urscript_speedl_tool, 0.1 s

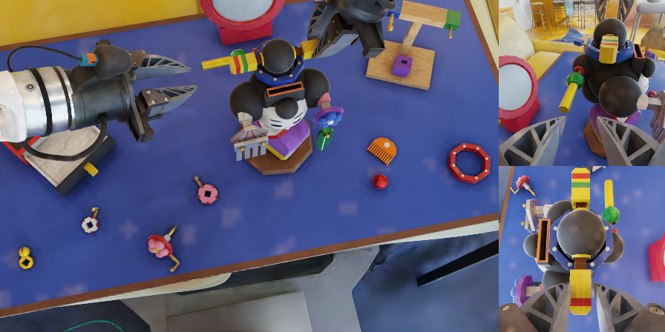R 92 596 384, -40 91 -10, -25 0 97, 17. L -89 635 353, 81 42 40, 44 1 -90, 27. Camera 1036, 0 94 34, 100 0 0

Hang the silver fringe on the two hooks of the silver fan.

speedl(in_tool([0.018, 0.031, 0.006, 0.22, -0.01, -0.48]), a=5) # right
rq_move(255) # right
speedl(in_tool([0.000, 0.000, 0.000, 0.00, 0.00, 0.00]), a=5) # left
rq_move(173) # left
